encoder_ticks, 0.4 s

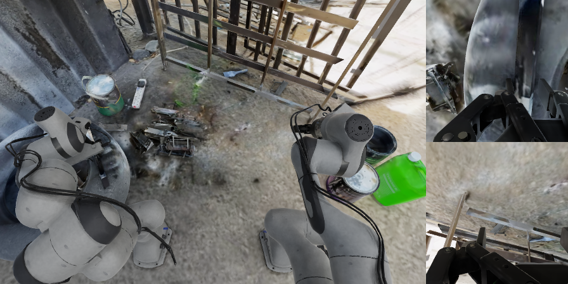R joints -5 -62 -6 -160 -3 128 -8, 355 -366 404, 50 -2 -87, 2 100 -1, 88. L joints 19 -29 20 -151 10 122 -1, 290 550 245, -1 -1 -100, -51 86 -1, 36. Camera -115 -15 1190, 46 3 -89, 3 -100 -2
1990,1339,1981,233,2008,3500,1957,88,2268,1723,2275,335,2162,3440,2042,36

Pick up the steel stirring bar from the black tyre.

1990,1339,1981,233,2008,3500,1957,88,2259,1678,2257,376,2159,3365,2044,0
